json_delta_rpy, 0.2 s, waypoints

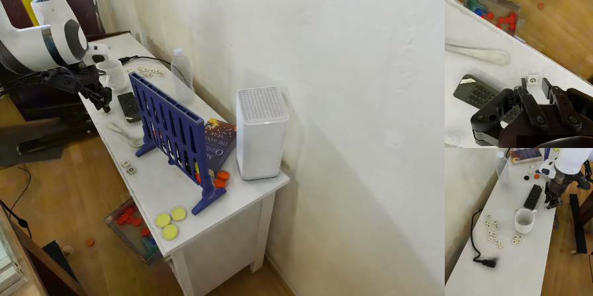R 432 231 29, 9 4 -100, -32 95 0, 34. Camera 184 -597 556, 50 52 -69, 70 -71 -3

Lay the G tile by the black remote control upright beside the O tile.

{"arm": {"position": {"x": 2.0, "y": 2.8, "z": -8.6}, "rotation": {"roll": 0.1, "pitch": -0.2, "yaw": -0.8}, "grip": 0.39}}
